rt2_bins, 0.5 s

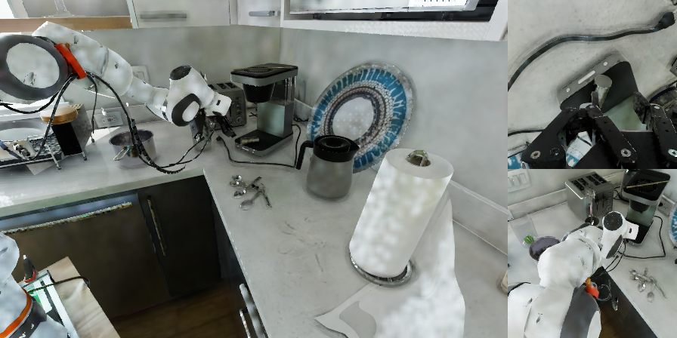R 800 156 122, 63 8 -77, 41 81 42, 47. Camera 147 -557 527, 63 57 -53, 66 -75 -1

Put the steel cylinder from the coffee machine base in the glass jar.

0 130 127 127 128 128 126 116
